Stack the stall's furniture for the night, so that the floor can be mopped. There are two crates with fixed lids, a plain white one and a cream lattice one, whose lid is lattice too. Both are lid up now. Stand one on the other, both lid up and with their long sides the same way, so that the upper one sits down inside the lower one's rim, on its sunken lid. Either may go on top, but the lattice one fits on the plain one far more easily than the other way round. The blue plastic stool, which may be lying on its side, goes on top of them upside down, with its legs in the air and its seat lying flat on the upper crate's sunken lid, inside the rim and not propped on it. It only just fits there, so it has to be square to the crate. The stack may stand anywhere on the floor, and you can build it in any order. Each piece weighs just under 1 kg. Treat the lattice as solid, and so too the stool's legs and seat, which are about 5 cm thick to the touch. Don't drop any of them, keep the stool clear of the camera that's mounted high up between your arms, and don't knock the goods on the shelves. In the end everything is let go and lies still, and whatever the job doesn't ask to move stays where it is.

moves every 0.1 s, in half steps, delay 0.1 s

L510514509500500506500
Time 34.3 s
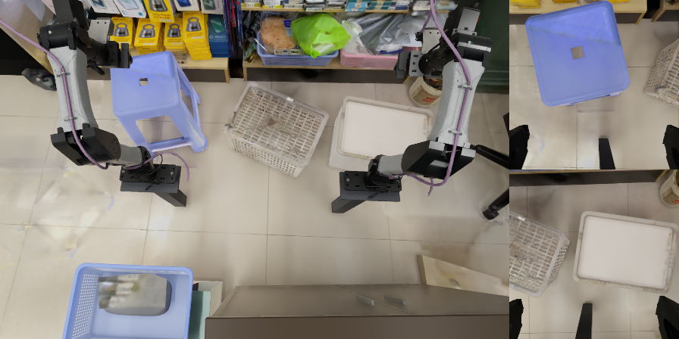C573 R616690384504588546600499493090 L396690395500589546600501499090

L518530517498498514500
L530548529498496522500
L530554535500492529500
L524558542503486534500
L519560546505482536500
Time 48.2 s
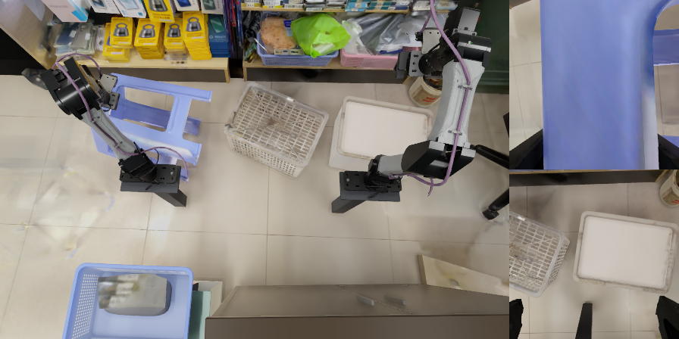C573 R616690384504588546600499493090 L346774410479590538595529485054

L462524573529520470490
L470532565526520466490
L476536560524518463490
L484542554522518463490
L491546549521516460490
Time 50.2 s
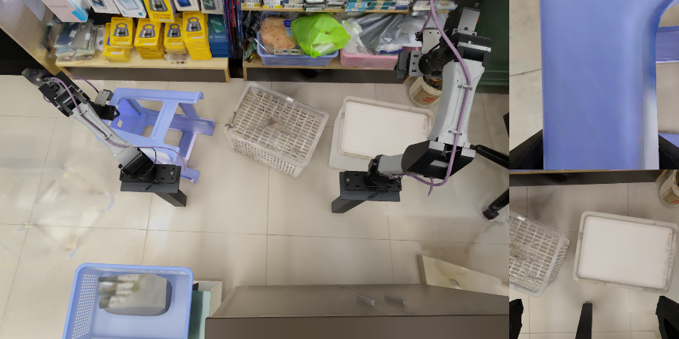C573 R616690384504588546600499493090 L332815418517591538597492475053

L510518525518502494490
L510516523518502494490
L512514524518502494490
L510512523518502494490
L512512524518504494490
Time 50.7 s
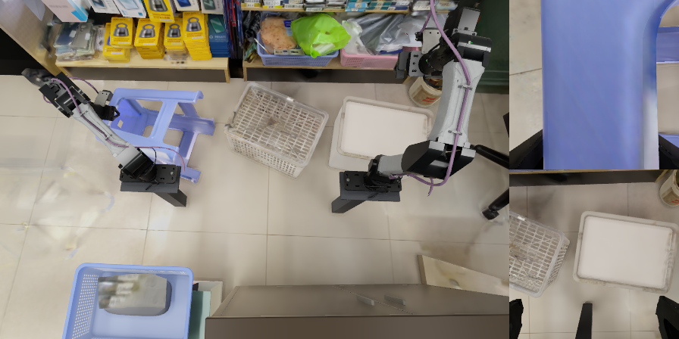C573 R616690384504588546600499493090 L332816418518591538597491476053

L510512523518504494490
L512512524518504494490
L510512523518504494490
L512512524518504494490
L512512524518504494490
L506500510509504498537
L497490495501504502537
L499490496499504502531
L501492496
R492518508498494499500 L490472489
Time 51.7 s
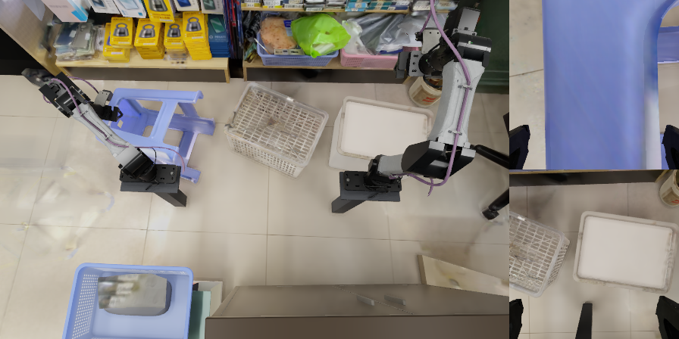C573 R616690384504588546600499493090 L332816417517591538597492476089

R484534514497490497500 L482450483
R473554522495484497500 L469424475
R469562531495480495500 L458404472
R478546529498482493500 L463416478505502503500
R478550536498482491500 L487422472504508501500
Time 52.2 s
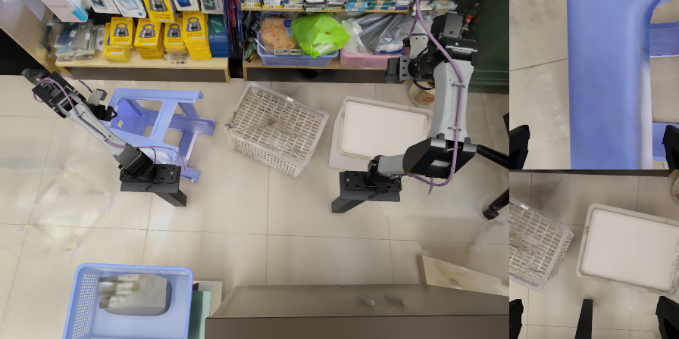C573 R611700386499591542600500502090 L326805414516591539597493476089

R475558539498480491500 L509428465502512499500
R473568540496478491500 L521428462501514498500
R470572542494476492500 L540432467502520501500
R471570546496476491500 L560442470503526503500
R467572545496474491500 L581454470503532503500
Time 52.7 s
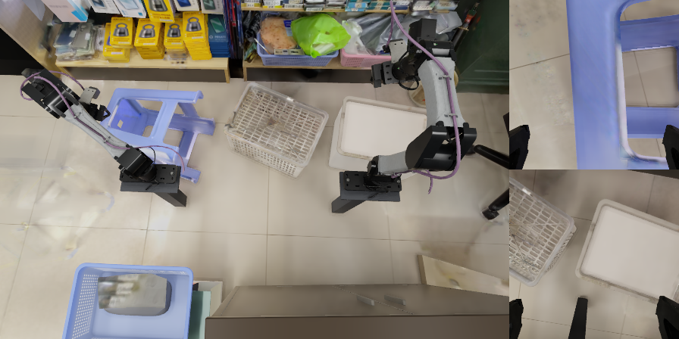C573 R605713392497593537599497516090 L330794407518591536595493469089

R479552534500482492500 L561470481503524503500
R479552534500482492492 L560472491507526504492
R476556537500480492492 L562472494509528506492
R469574539494476492495 L578468488509532506495
R476560529496482493500 L555472496509524506500
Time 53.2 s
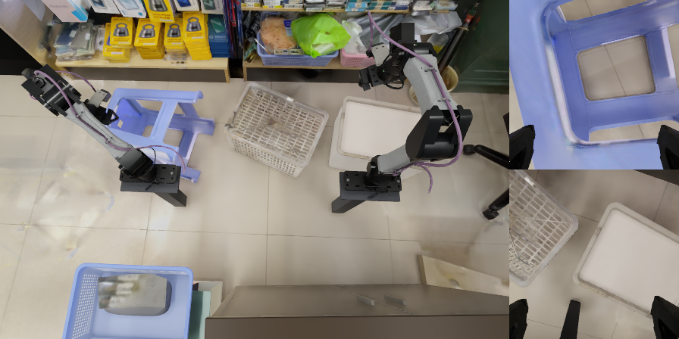C573 R599725397495594533596495529083 L345790401525592531588491454082

R478558529496482493490 L554474498508524508491
R475556533498480493491 L559476495508526508491
R467572537496476493495 L576476485506530508495
R474560526496480493500 L555478494509524506500
R474560526496480493491 L555480496509524506492
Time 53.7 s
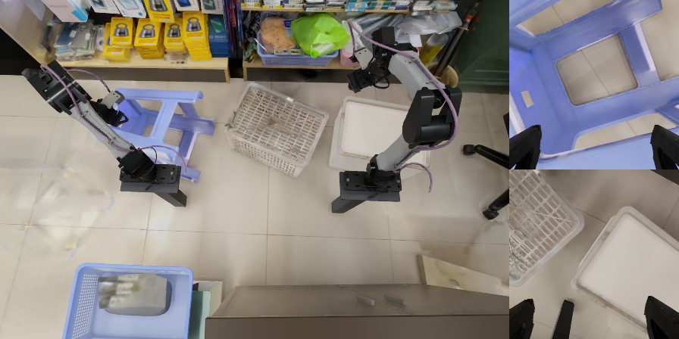C573 R593738403494596527591494541072 L360786399528592527579494439071

R473560530496480493491 L562482494509524506492
R466574534494476492495 L579482484507528506495
R474556526495482495500 L560484491507522506500
R475548533500480494491 L557484495509522506491
R471548540502480494491 L562486494509524506491
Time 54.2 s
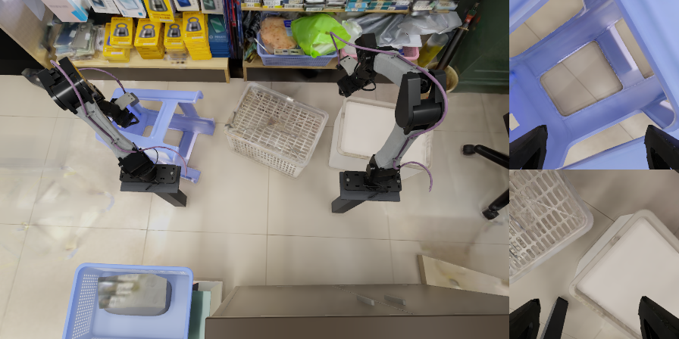C573 R588751406493597522585494552060 L373785395530592524570496428059

R463564546498476493494 L578486486507526506495
R470552533497480495500 L560488493507522506500
R473552532497480495500 L559492495507520506500
R472552534497480495500 L562494494507520506500
R464566542498476493500 L578494486505524505500
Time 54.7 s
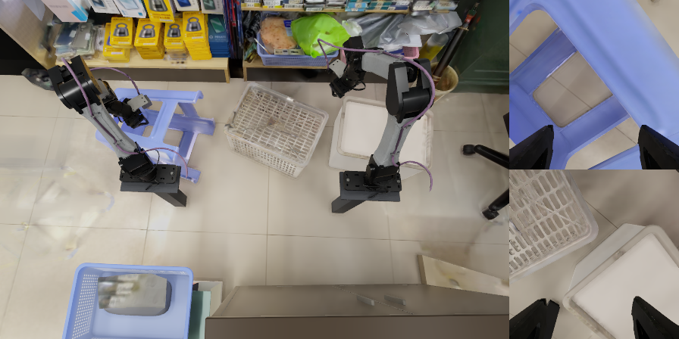C573 R582762412493598518578494562057 L387783392531593519557498418056

R472554528497480495500 L560492491505518503500
R472556526495480495500 L557494495505516503500
R471556530495480495500 L562496494505516503500
R463570538494478492500 L580498488503520503500
R472558519493482494500 L563496490504514501500
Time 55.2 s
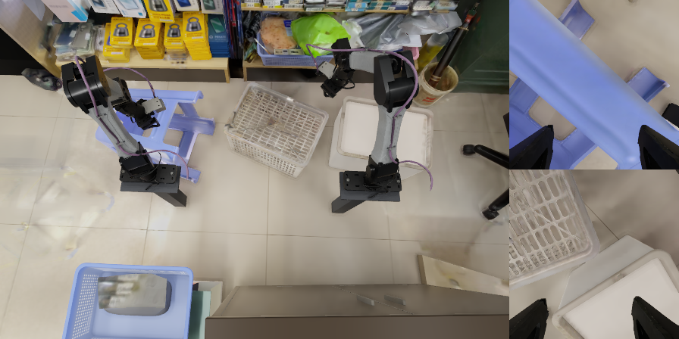C573 R576773418493599515571494570057 L400783390532594515543499410056

R473560516493480494500 L558498493504510501500
R474564518493480494500 L562500494506510502500
R469576529492476492500 L579502490506516502500
R476562514491482494500 L562500494504512501500
R477564508489480493500 L557500497504510501500
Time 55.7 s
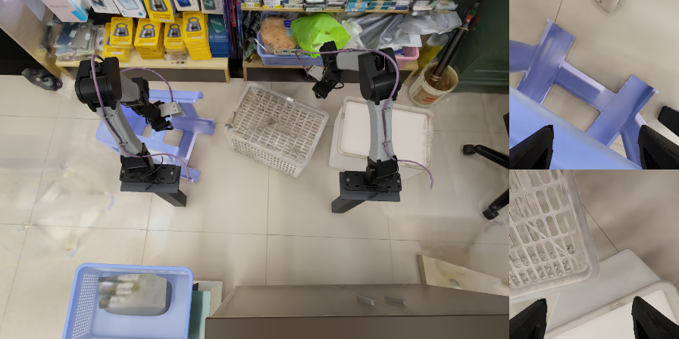C573 R570786423494599511563495578057 L414784387533594510529500404056

R480568507489480493500 L561502498504510501500
R476582514488476491500 L580504495504516501500
R484568498488480491500 L562504492504510501500
R488572491486478490500 L558508491502508501500
R490574489484478490500 L561512489499508502500
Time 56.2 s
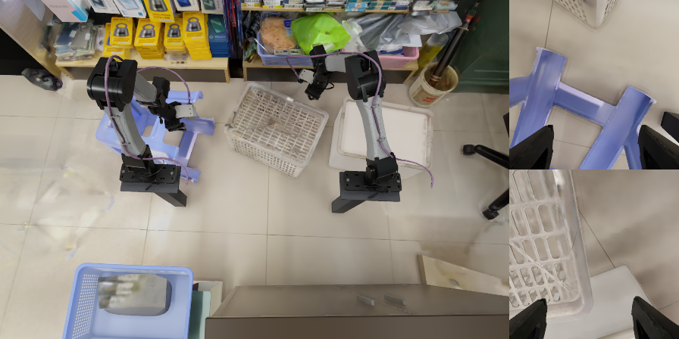C573 R566798428495600508553495585057 L428784387532595508518503402056

R488590499484476490500 L578516488499514502500
R493574486486480492500 L561516489500510500500
R501546471486486492500 L557516497500508500500
R506520471487490494500 L560518500500508500500
R506510479491494495500 L579520498501514502500
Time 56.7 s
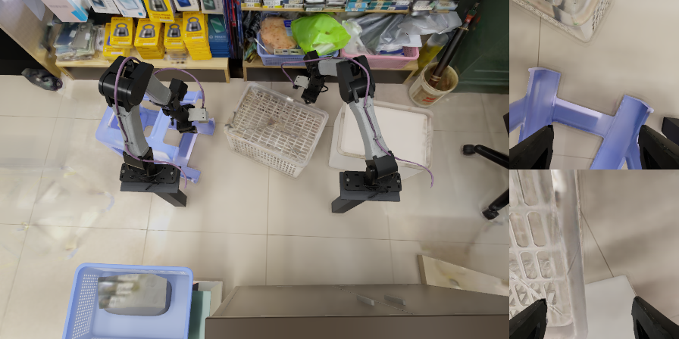C573 R564807430497600506546497589057 L440787385531595504507502400056

R505510481491496495500 L563516496500510500500
R505510481491496495500 L559516495500508500500
R505510483493496496500 L559520495499508502500
R504510486495498497500 L577524492499514502500
R501510488 L561520489499512502500
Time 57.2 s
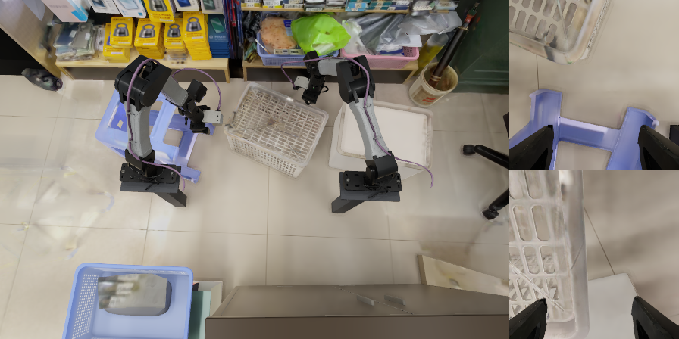C573 R564807428498600503545498589057 L455789384530595501494503400056

R500508492 L555522490498510501500
R499504498 L555526488497512503500
L570532488497516505500
L554526483497514503500
L550530482495514505500
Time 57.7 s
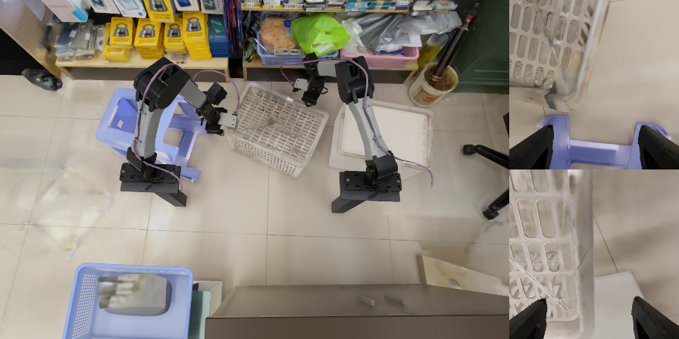C573 R565809427499600501544499590057 L470793383530596499480505402056

L548536482494516507500
L558540484494518507500
L546534481497518505500
L530536481495516505500
L515540483497516505500
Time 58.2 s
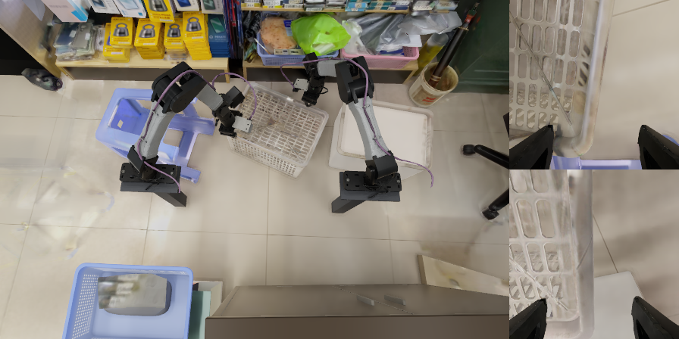C573 R564809427499600502544499590057 L482798382528596495470504405056

L509542488497516505500
L510538486497516505500
L510532486497514503500
L510528486497512503500
L504526486497512503500
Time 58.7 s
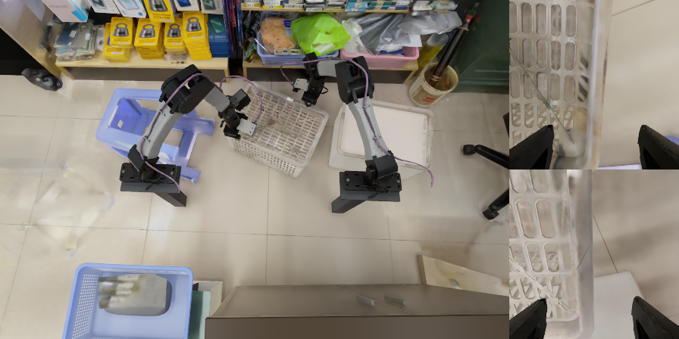C573 R564809427499600502544499590057 L485803382525596493464503407056

L504526486497510503500
L503526488497510503500
L501526488497510503500
L497522487497508503500
L493518488497506503500
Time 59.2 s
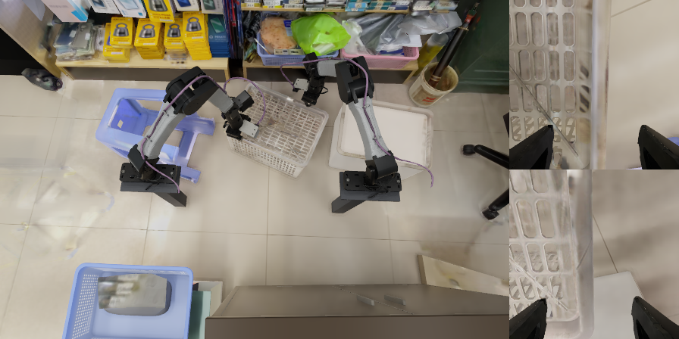C573 R564809427499600502544499590057 L487805382524597492459502409056

L491514487
L492514490
L492514490
L494514490
L494512490
L498508493
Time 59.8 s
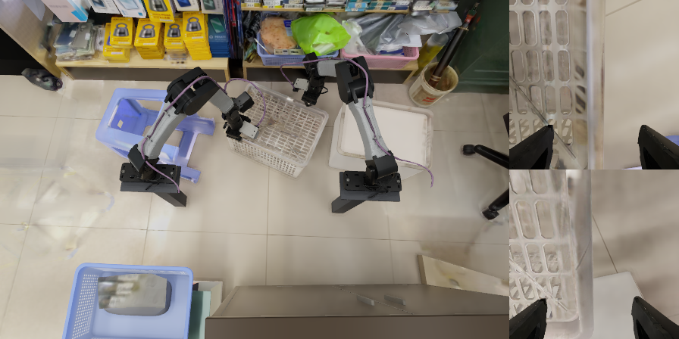C573 R564809427499600502544499590057 L486807381523597490458501409056

hold
hold
hold
R499512496 L501512498
R498524493 L501524498
R498540491 L501538498
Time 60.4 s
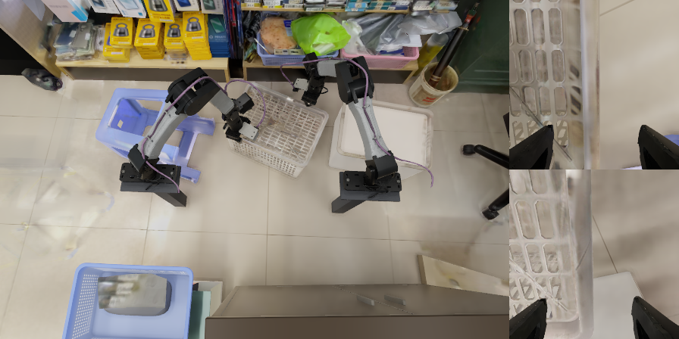C573 R564810427499600502544499590057 L485810380522597489458499409056

R497548487 L504540501
R496540491 L507530504
R495532497 L512522507503500495500
R493522504 L514518510503500495500
R495520505 L512518509503500495500
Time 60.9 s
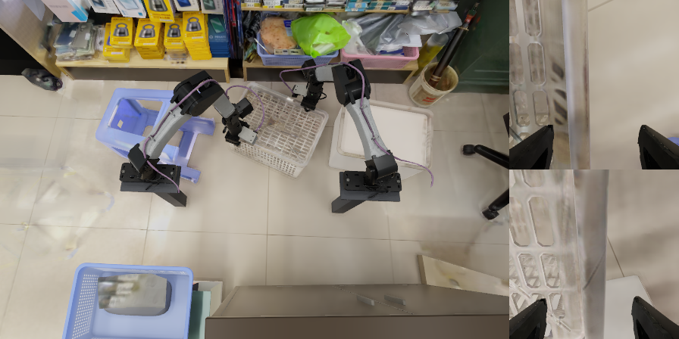C573 R564818426499600501544499590057 L485816380521597489458499409056

R496518501 L509518506
R498518499 L507516504
R499520498 L509516505
R496520499 L509516506
R497514497 L509510506
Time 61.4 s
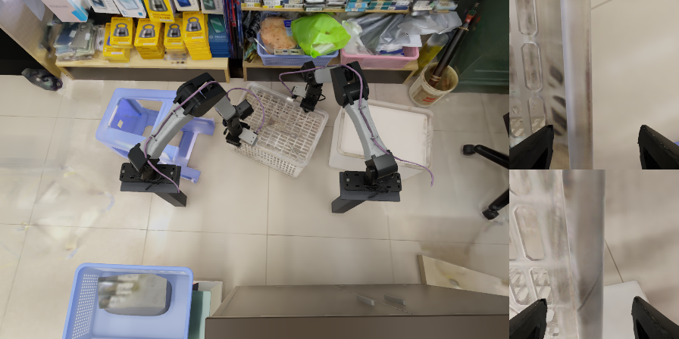C573 R564821426499600502545499590057 L485820380521597489457499409056

R498508499 L507504504
L509500506
L509498506
L507498504
R499502496 L505500503
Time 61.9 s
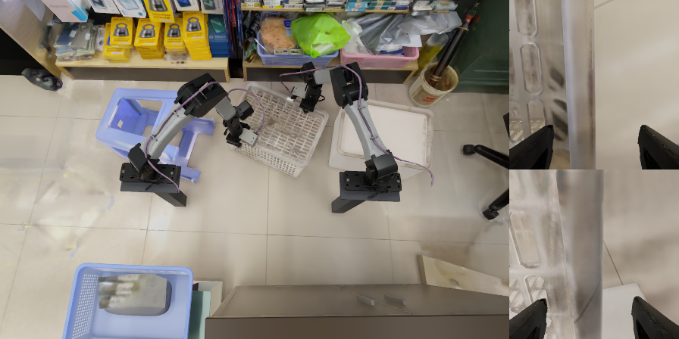C573 R564822426499600502545499590057 L485820380522597489457500409056

R499502496 L503500503
R499502496
R499502496
R501502496
R501502496
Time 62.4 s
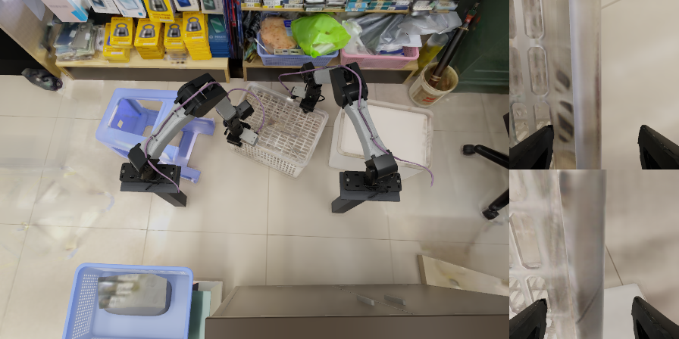C573 R564822426499600502544499590057 L486820381523597490457501409056

hold
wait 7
R501502498498500499460 L499500498498500499460
R500500500500500500460 L499500498498500499460
R500500500500500500462 L501500498500500500463
R499496502500500500482 L497502495498500501483
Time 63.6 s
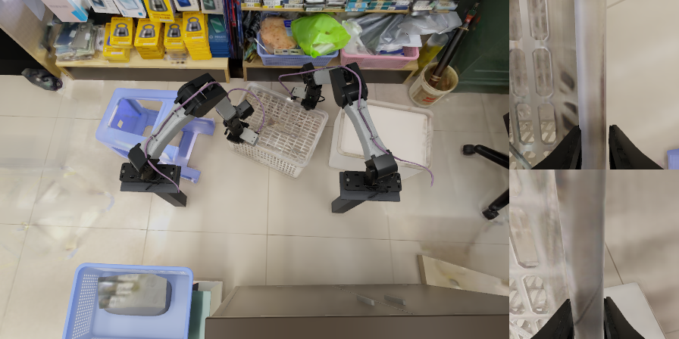C573 R564823426500600502545498589016 L486820381524597491458502409016

R498496499499500502486 L497500495499500502485
R498498499499500502486 L497500497499500502485
R498498499500500500486 L497502495499502502485
L497500497
L497500497
L497500497
L497500497
L497500497
L497500497
L497500497
L497500497
L497500497
L497500497
L497500497
L497500497
hold
L497500497
L497500497
L497502497
L497502497
L497500497
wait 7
R499474498 L495476495
R497450495 L496452493
R491422481500498500490 L494424476500498500490
R489396480502494501490 L497402464
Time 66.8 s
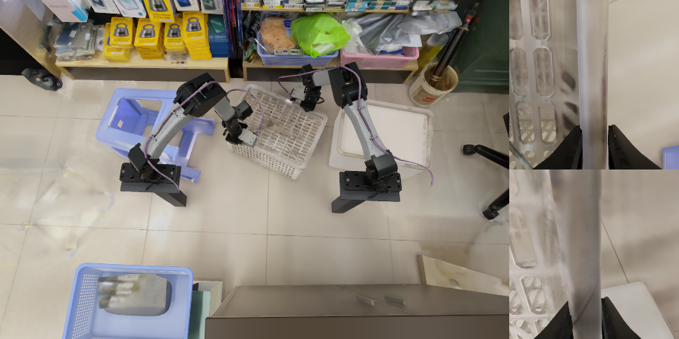C573 R561821418499600497546503588016 L482816375522597486457497410016

R486392484506490500490 L502412455505492497490
R482404489513488499490 L506434456509490496490
R479424484513486499490 L503456449511488497490
R487446501513490499490 L506474469511490497490
R484454500512488501490 L505482466511490497490
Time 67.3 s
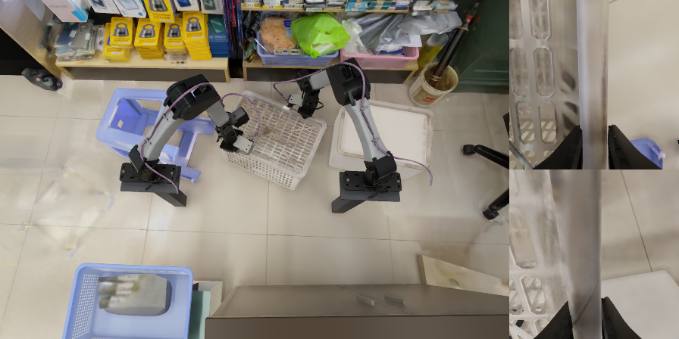C573 R557812406499600495544505590016 L479806360522596485459495409016

R480456497514488502490 L506486462513490497490
R476454483515486500490 L503484449514488495490
R482454497515488500490 L513482468512488493490
R481458495514488502490 L511484466512488493490
R481460493514488502490 L509488459512488495490
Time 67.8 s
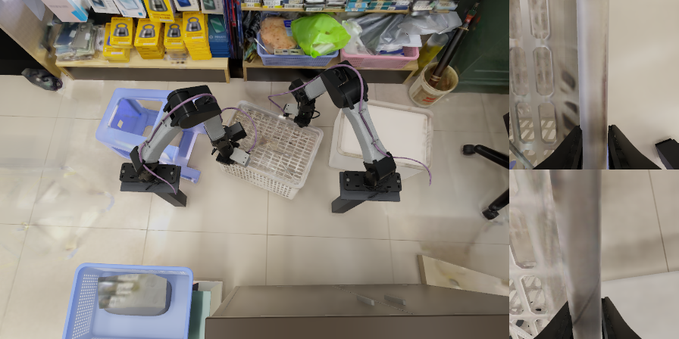C573 R552811395499600496542504591016 L476806348522597487461496408016

R477460479514486502490 L509486444512488495490
R481462493510488501490 L514486462510488492490
R480466489510488501490 L513486458508488492490
R479468484510486501490 L513488452508488492490
R477466469510486501490 L513486437508488492490
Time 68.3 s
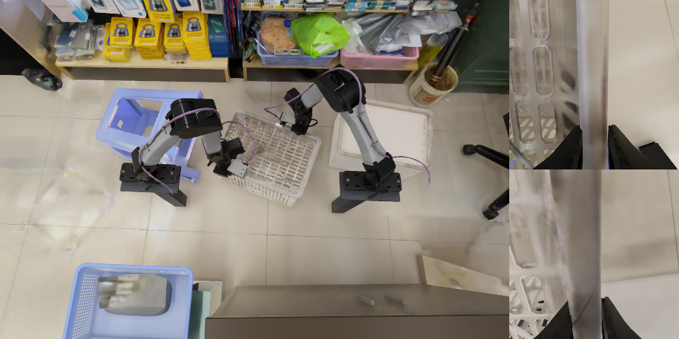C573 R549810386499600498539502592016 L474806336521597490464498407016

R482468481508488500490 L516486455506488491490
R483472479508488500490 L517488451506488491490
R481472476508486502490 L519488445506488491490
R479472463508486502490 L517488430505486491490
R484474475506488500490 L518486447503488490490
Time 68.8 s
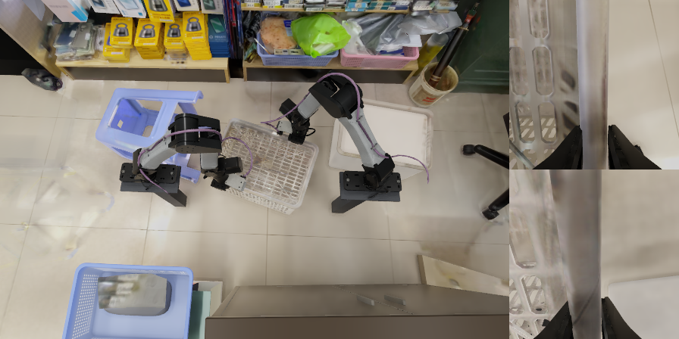C573 R545809374499600500536501593016 L472806322521597493467500406016

R486476474506488500490 L519486445503488490490
R485476469506486502490 L521486437503488490490
R483476454506486502490 L523486421503486490490
R490480468504488499490 L525486438501488490490
R493482465502488499490 L527486437499486489490
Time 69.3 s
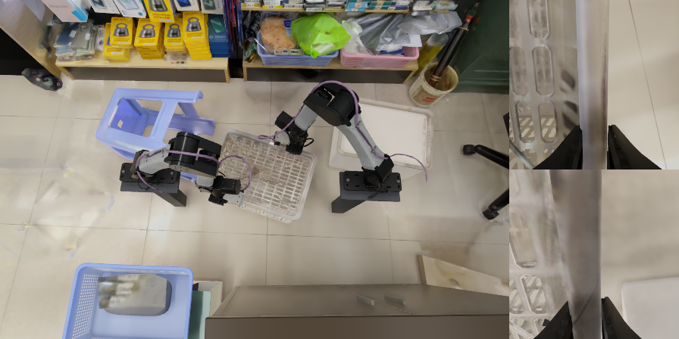C573 R542809362499600501534500594016 L470806307521598495469501405016

R494482461502486501490 L531486432499486489490
R496482447502486501490 L531488415498486491490
R498484460502486499490 L531488432498486491490
R501486459502486499490 L533488430498486491490
R499488456502486501490 L532492428498486493490
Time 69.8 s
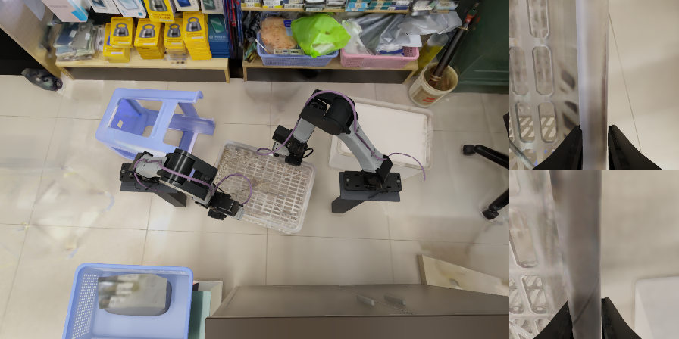C573 R541808350499600501531500595016 L470805294521598496472502404016

R499488444504486501490 L533494414498486493490
R501490459502486499490 L533494430498488491490
R500502461502486499490 L533506432498488491490
R499512458502486501490 L531518432498488493490
R499520450504486501490 L533526424498488493490
